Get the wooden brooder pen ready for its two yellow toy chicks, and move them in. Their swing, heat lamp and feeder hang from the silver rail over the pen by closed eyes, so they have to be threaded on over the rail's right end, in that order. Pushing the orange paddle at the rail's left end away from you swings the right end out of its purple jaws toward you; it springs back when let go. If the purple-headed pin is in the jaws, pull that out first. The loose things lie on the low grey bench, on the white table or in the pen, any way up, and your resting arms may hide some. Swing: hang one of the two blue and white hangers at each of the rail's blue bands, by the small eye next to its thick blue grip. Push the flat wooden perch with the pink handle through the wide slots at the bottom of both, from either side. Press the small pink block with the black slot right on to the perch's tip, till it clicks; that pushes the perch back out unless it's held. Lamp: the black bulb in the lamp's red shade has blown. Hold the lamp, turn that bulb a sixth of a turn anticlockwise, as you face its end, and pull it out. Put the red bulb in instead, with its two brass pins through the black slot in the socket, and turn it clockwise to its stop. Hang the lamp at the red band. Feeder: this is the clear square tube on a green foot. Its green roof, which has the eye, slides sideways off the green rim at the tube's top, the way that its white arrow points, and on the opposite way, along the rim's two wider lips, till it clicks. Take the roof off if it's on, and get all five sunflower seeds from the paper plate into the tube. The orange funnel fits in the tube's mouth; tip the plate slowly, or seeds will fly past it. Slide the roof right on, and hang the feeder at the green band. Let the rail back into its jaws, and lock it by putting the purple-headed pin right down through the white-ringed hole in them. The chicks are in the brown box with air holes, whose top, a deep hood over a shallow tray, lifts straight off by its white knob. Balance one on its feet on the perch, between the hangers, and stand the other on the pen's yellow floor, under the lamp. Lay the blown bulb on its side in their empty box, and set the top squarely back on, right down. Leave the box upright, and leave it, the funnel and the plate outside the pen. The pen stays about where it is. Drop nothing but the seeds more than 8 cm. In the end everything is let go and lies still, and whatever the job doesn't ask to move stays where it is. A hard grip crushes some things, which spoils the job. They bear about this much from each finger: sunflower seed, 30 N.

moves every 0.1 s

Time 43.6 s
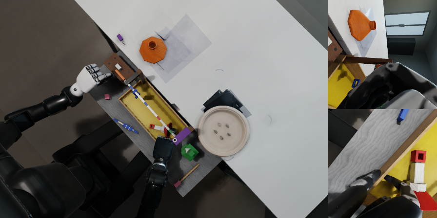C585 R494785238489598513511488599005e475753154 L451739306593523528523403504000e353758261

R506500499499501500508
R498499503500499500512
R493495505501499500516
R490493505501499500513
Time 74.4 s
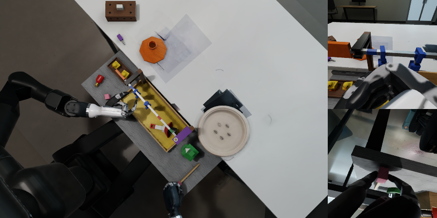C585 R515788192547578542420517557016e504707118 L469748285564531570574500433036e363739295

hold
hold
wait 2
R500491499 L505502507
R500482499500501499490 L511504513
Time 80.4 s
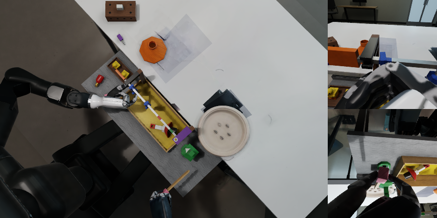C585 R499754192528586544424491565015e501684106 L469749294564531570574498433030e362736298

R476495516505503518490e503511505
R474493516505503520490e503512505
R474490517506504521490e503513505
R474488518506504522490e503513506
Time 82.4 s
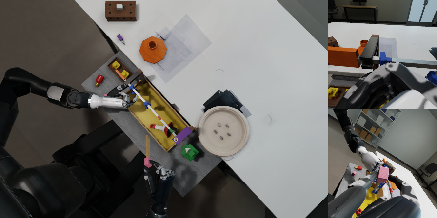C585 R488714225450502586572446544015e503711118 L469749294564531570574498433030e362736298

R519497510504509531490e496519509
R520502509503509531490e496519509
R519507508502508532490e495519508
R518512507501508531490e494518508
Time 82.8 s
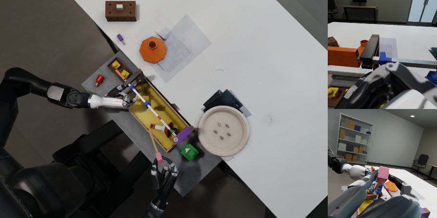C585 R497716229465480592593483532015e501717121 L469749294564531570574498433030e362736298

R516516506500508530490e494518508
R514519506499508530490e494517508
R511523505499507530490e494517508
R507525505498506529490e493516508
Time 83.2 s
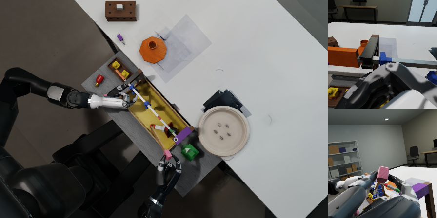C585 R503724231486472595595524521015e500723124 L469749294564531570574498433030e362736298

R504527504497506528490e493516507
R500528504497505526490e493515507
R497530503497505526490e493515507
R495530503496504525490e493514507
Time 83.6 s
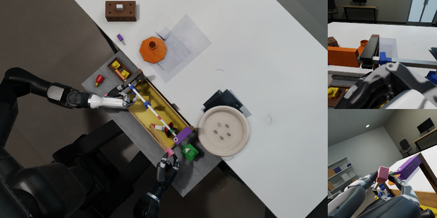C585 R504735232503475597580559512015e497727127 L469749294564531570574498433030e362736298

R491528503495503523490e493513506
R489527502495503522490e493513506
R486526502496502521490e493512506
R485524502496502520490e493511505
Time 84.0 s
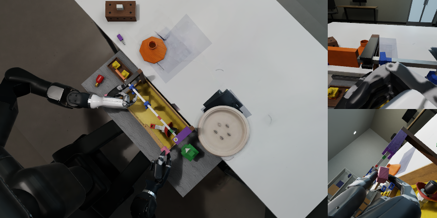C585 R500746232513484598558581505015e495731129 L469749294564531570574498433030e362736298

R485522501496501518490e493510505
R484519501496501516490e494509504
R484518500496501515490e494508504
R485515501496500514490e495508504
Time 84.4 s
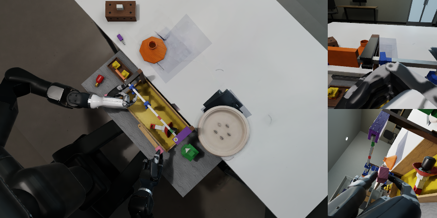C585 R495753233517493598538592500015e494734131 L469749294564531570574498433030e362736298

R487512500497500512490e495507503
R488510500497500509490e496506503
R489510500497499507490e496505502
R492507500498500505490e497504502
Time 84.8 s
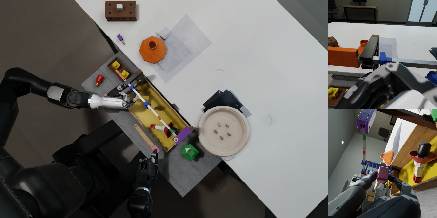C585 R491756233517498598528596497015e492736131 L469749294564531570574498433030e362736298

R495505500499500503490e498502501
R496503500e499501500
R498502499
R499502500
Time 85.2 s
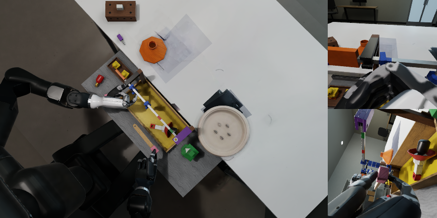C585 R490757233517499599526597497015e492736132 L469749294564531570574498433030e362736298

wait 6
R505503504 L493498492
R511504509498501499490 L486495484
R517505517498501498490 L490506479498503500519
R520504523498500497490e503504522 L497519478496506499519
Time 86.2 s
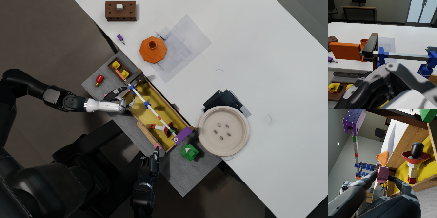C585 R494760236519502598526596493015e493737135 L466749289566530569573497432041e360737296

R523505527498500497490e504504525 L505527484494506498532
R523508528497500498490 L509530488494505499526
R519506525498500498490 L514522500496503499515
R517501522499500497490 L518514509498501499506
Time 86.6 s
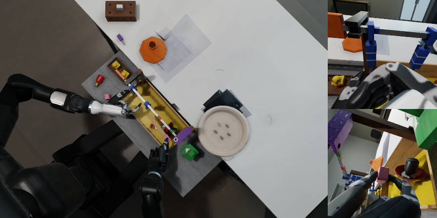C585 R503764244521506598528595488015e495737144 L470759286570533563568492428068e362741293

R510500516 L517507512
R507499512 L515503511e510507493
R503498507 L509500506e505507493
R501498504 L503501502
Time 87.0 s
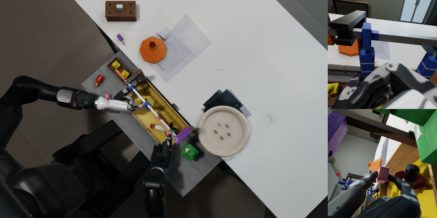C585 R506764248521506598529595488015e496737147 L474759290571532563569490428068e365743291

R500498502 L500502499
R500498502 L500502498
R500498502 L500501498
R500498502 L500501498
hold
